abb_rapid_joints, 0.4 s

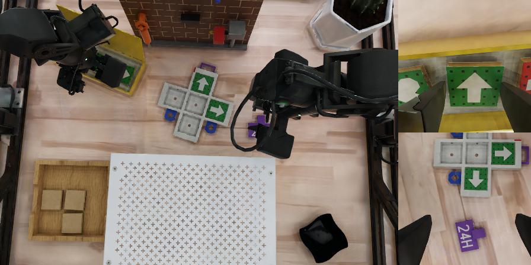R joints -2 82 62 -45 1 10, 18 -126 152, 5 43 -90, 98 -21 -5, 75. L joints 32 89 41 -33 -7 148, 153 241 22, 18 -9 -98, 45 89 0, 46. Camera -116 -12 742, 14 0 -99, 3 -100 0
T_ROB_R: MoveAbsJ [-2.4,81.7,61.8,-45.2,1.2,10.3], vmax, fine, tool0;
T_ROB_R: g_MoveTo 74.8;
T_ROB_L: MoveAbsJ [31.6,89.5,40.6,-33.1,-7.1,148.2], vmax, fine, tool0;
T_ROB_L: g_MoveTo 45.6;

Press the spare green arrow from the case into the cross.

T_ROB_R: g_MoveTo 76.2;
T_ROB_L: MoveAbsJ [31.5,84.5,46.7,-44.3,-6.6,141.3], vmax, fine, tool0;
T_ROB_L: g_MoveTo 39.3;
